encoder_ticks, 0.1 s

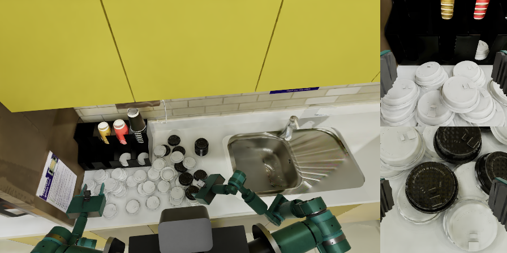R joints -80 87 59 -121 9 93 2, 325 -69 100, 36 42 -83, 76 -65 0, 80. L joints 117 97 -90 -122 26 27 -22, 361 461 168, 94 -3 -35, -3 -100 0, 80. Camera -96 -13 1300, 57 -3 -82, -9 -100 -2
1135,3036,2718,671,2153,3104,2074,80,3379,3152,1019,664,2347,2352,1795,80

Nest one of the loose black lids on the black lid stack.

1133,3046,2703,672,2146,3097,2067,80,3379,3152,1019,664,2347,2352,1795,80
